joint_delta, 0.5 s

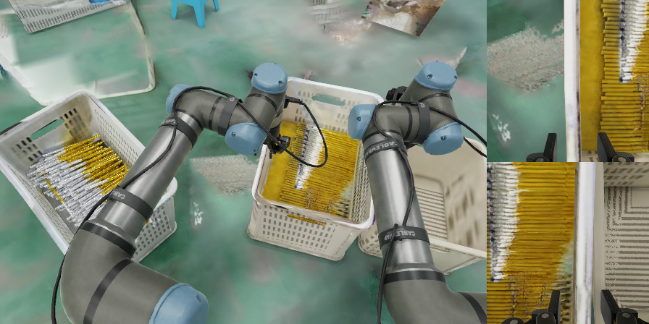R joints -83 -105 -73 -88 92 12, 633 -331 337, 9 2 -100, -9 -100 -3, 40. L joints -104 -104 -76 -86 90 -9, 565 3 334, 10 -3 -99, -9 -100 3, 40. Camera -2 -7 1143, 54 6 -84, 16 -99 3

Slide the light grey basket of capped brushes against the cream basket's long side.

R499500501499500499499 L572513485510499513501
